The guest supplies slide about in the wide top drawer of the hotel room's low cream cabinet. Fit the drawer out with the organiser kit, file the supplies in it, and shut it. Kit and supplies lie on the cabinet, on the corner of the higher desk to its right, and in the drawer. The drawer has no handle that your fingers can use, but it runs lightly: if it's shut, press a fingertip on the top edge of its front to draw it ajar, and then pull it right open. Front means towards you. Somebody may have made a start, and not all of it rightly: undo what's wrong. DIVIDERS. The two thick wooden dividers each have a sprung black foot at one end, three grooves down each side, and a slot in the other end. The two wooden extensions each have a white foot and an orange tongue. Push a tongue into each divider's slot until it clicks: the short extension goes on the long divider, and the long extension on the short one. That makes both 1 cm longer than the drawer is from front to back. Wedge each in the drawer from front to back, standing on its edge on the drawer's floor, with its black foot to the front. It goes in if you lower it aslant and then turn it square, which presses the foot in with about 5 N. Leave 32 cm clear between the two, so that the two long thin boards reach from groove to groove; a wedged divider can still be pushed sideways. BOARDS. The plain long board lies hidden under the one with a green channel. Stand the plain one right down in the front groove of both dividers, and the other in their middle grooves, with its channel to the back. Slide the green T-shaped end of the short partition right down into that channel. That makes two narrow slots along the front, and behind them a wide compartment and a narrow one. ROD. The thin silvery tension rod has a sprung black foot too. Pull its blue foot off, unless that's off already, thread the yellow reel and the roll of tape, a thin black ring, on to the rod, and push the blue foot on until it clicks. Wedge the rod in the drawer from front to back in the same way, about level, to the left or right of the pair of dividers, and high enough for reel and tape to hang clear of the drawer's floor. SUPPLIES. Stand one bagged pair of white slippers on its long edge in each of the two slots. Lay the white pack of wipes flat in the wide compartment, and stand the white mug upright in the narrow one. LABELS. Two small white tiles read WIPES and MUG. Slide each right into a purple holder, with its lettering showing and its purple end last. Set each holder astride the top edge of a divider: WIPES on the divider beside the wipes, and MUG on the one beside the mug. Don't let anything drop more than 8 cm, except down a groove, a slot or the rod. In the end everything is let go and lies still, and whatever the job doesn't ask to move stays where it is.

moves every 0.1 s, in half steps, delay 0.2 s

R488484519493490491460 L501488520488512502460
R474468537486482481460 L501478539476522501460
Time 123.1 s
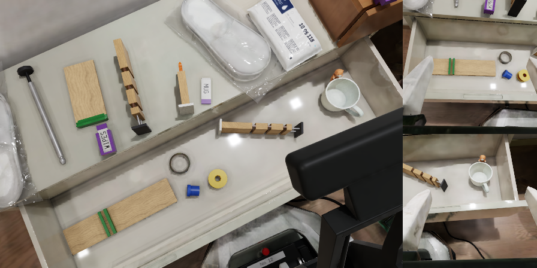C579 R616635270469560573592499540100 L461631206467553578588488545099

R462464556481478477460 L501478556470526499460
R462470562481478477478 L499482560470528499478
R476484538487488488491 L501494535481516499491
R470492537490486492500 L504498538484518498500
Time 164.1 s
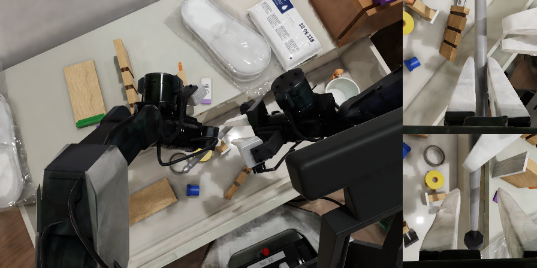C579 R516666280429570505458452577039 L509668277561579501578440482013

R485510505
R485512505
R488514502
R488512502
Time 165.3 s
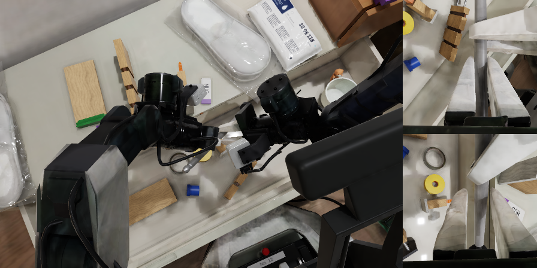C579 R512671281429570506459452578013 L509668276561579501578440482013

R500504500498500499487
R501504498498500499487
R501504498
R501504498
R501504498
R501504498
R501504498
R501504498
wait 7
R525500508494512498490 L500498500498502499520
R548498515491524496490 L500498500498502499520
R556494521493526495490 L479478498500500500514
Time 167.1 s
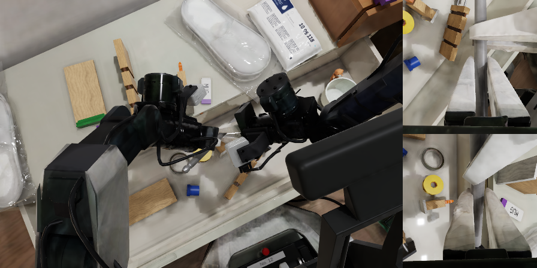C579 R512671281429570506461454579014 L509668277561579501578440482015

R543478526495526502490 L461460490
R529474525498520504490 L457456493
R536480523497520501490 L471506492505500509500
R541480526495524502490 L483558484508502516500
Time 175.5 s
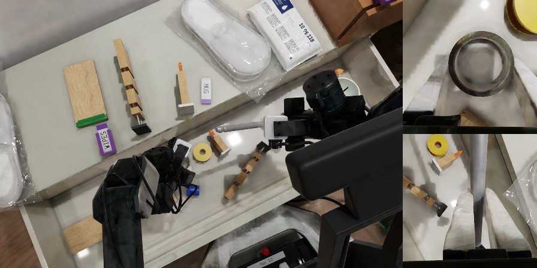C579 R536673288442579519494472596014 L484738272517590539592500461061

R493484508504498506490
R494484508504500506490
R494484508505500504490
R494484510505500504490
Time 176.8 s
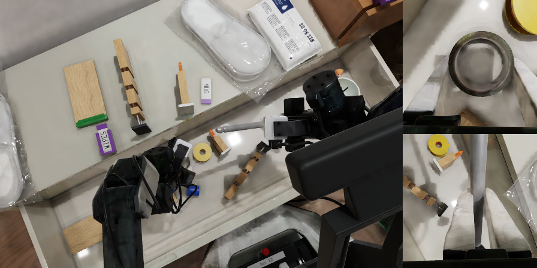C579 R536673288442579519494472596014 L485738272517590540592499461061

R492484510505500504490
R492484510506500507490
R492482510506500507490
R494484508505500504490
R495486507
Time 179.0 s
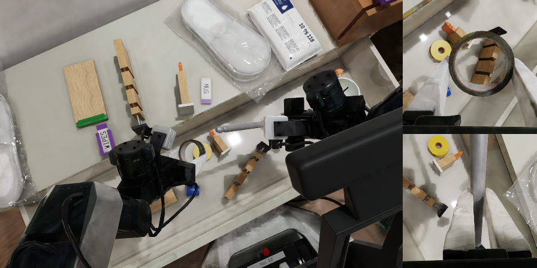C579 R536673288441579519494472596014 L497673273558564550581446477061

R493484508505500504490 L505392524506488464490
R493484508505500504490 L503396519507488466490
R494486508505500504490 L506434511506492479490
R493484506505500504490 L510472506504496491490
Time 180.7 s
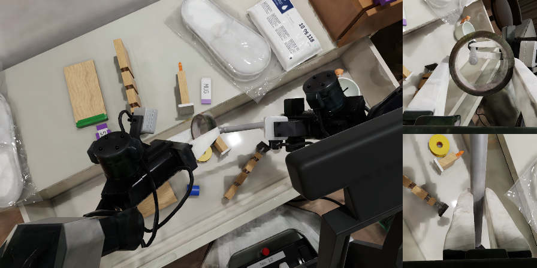C579 R536673288441579519494473596014 L503647279570538561559421482061

R492482510505502504490
R492482510506502507490
R492482510506500507490
R493484508505500504490
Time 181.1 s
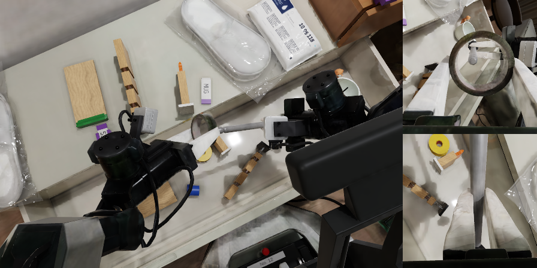C579 R536673288442579519494472596014 L503647279570538561559421482061

R495486507
R495486507
R493484508505500504490
R493484508505500504490
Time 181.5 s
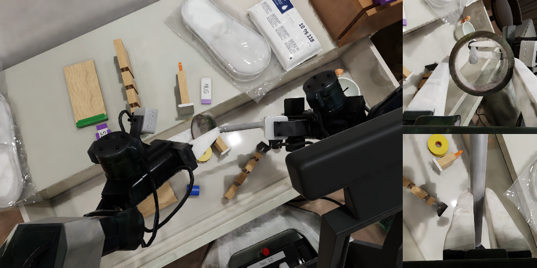C579 R536673288442579519494472596014 L503647279570538561559421482061

R493484508504498506490
R493484508504498506490
R493484508505500504490
R494484508505500504490
R494484510505500504490
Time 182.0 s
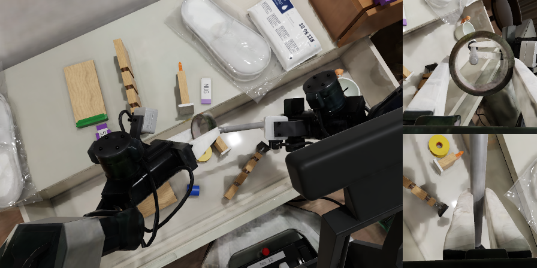C579 R536673288441579519494473596014 L503647279570538561559421482061

R494484510505500504490
R494484510505500504490
R494484510505502504490
R492482510504502506490
R492482510504500506490 L511518500501500498490
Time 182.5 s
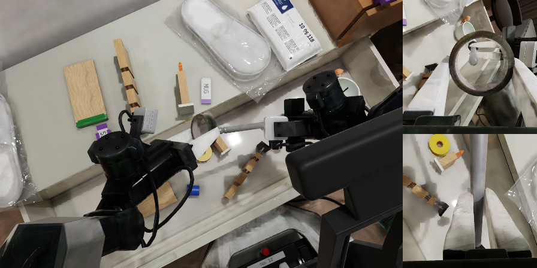C579 R536673288442579519494473596014 L503647279570538561559421482061

R494484510507500505490 L522534500503500497490
R492484510507500505490 L535544499
R492484510505500504490 L540540501
R494484508 L527518502
R494484508504500506490 L524514505
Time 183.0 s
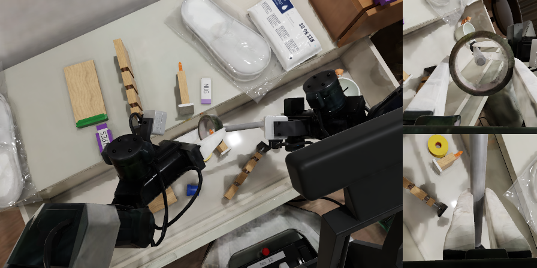C579 R536673288441579519494472596014 L508653280570537561558421481061

R492484510504500506490 L524514510
R492484510505500504490 L527516507
R493484508505500504490 L518512503
R492484510505500504490 L514506503
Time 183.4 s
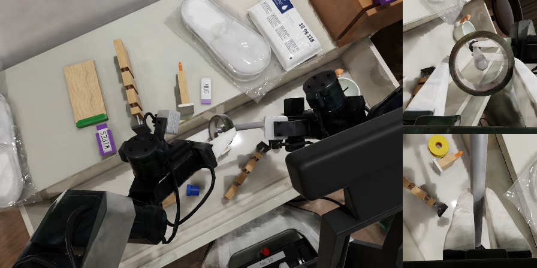C579 R536673288442579519494473596014 L513656281570537561558421481061

R494484510505500504490 L513506505
R494484510504500506490 L515506506
R492484510504500506490 L513508505
R492484510507500505490 L513506505
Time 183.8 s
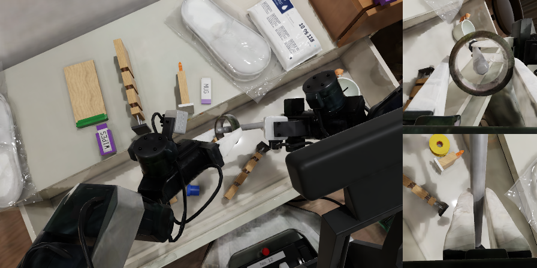C579 R536673288442579519494473596014 L516658282570537561558421481061

R494484510507500505490 L513508505
R494484508505500504490 L509506504
R494484508 L506502502500500500519
R494484508505500504490 L501498503500500500519
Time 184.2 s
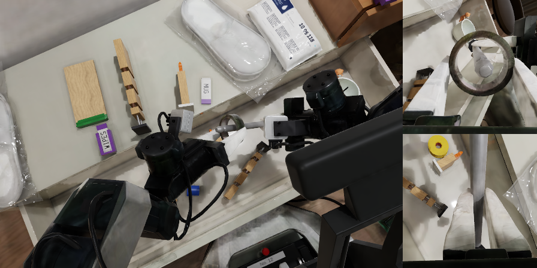C579 R536673288441579519494472596014 L518659282570537561558421481061

R494484508505500504490 L499498502500500500515
R494484510504502506490
R494484510504502506490
R492484510505500504490
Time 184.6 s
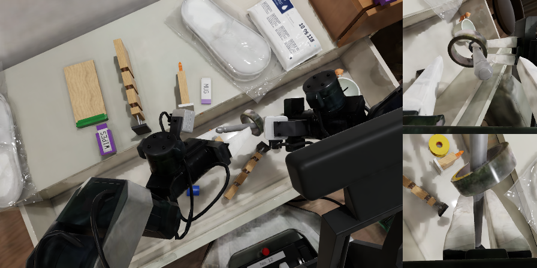C579 R536673288442579519494473596014 L518660282570537561558421481078

R493484508505500504490
R494484508505500504490
R492484510505500504490
R492484510505500504490
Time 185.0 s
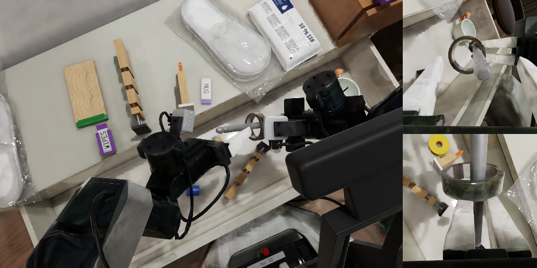C579 R536673288442579519494473596014 L518660282570537561558421481078

R492482510506500507490
R492482510506500507490
R494484510505500504490
R494486508
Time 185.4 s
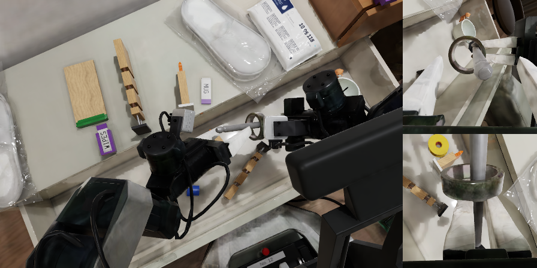C579 R536673288441579519494472596014 L518659283570537561558421481078

R494484508505500504490
R492482510506500507490
R492482510506500507490
R494484510505500504490
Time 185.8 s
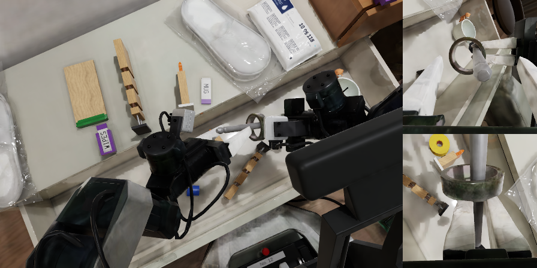C579 R536673288441579519494472596014 L518659283570537561558421481078

R494484508
R494484508505500504490
R491482511504502506490
R491482511504502506490
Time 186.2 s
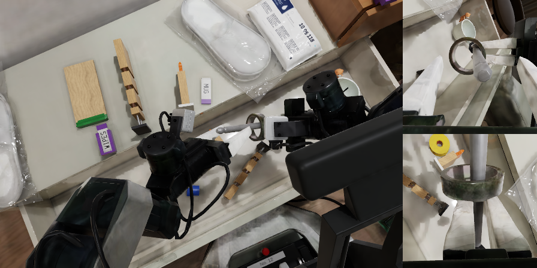C579 R537673288442579519494473596014 L518659283570537561558421481078

R491482511507500505490
R491482511507500505490
R492482510504500506490
R492482510504500506490
R491482511507500505490
R492482510506500507490
R492482510504500506490
R492484510505500504490
R493484508505500504490
R492482510504500506490
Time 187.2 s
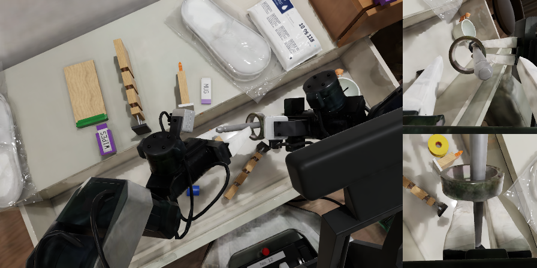C579 R536673288442579519494473596014 L518659283570537561558421481078

R492482510504500506490
R492484510505500504490 L471480492
R492484510507500505490 L441460485
R491482511506500507490 L424450484503498503500
R492482510504500506490 L428458481503500508500
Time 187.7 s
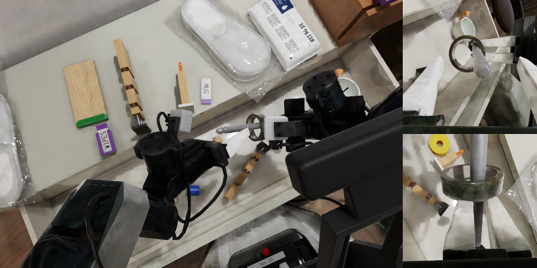C579 R536673288442579519494473596014 L514656281571537560557420481078

R494484508505500504490 L457478484500500506500
R493484508505500504490 L470502483499504517500
R494484510505500504490 L473522476499512528500
R494484508505500504490 L470544477500512532500
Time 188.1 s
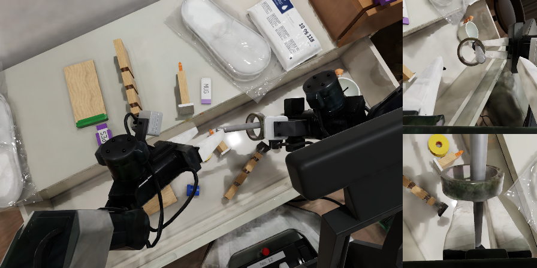C579 R536673288442579519494473596014 L504651278569540560562425478078

R492484510504500506490 L469552485502510533500
R492482510504500506490 L479568487499508530500
R492484510505500504490 L484578491498508527500
R492482510507500505490 L490566494498508521500
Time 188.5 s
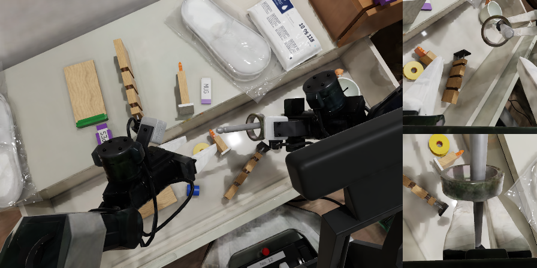C579 R536673288442579519494473596014 L499661274563555555576441472079

R491482511506502507490 L491564496498506521500
R492482510504502506490 L492572499501506524500
R494484508505500504490 L496576498500508522500
R494486508505500504490 L501576498499508519500
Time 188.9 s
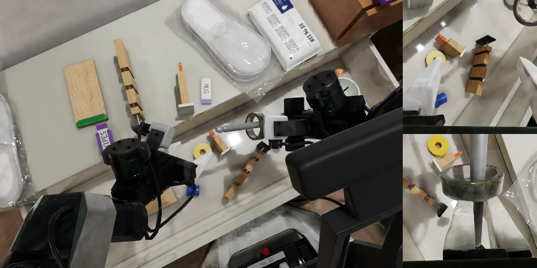C579 R536673288441579519494472596014 L497675273555566551583455468079

R493484508505500504490 L501574503501508520500
R493484508505500504490 L503574503501508520500
R494484508505500504490 L505576504501508520500
R493484508505500504490 L508576506501508520500
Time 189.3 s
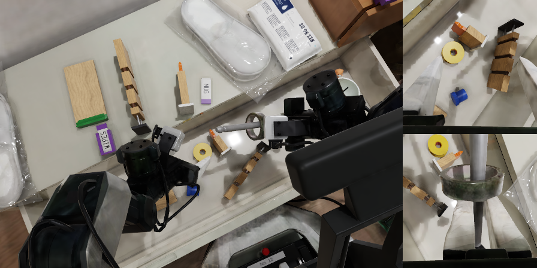C579 R536673288442579519494472596014 L496690273548574548587467464079

R493484508505500504490 L509574504501508520500
R493484508504500506490 L512574507501508520500
R493484508504500506490 L513572510501508520500
R493484508505500504490 L513566510501508518500
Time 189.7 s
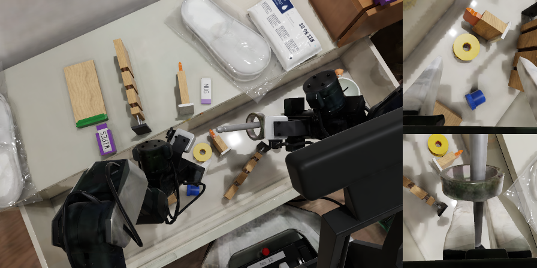C579 R536673288442579519494472596014 L497704274539580546589480459079

R493484508505500504490 L511544505502504512500
R493484508505498504490 L511534505501504509500
R493484508504498506490 L510532508502504512500
R493484508504500506490 L509530510502504512500
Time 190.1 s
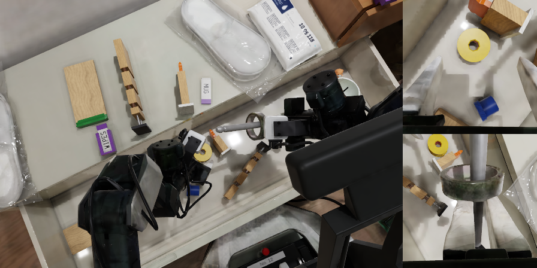C579 R536673288442579519494472596014 L499714275533583544589488456079

R492484510504500506490 L512528503501504509500
R492484510505500504490 L510524502500504506500
R494484508505500504490 L508518501
R494484508505500504490 L506516502500502504500
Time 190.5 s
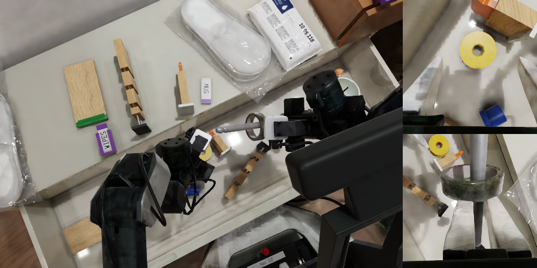C579 R536673288441579519494473596014 L500720277528585545589495454079

R494484510505500504490 L504516502500502506500
R494484510505500504490 L506518500500504506500
R492482510506502507490 L506516500
R491482511506502507490 L505510498
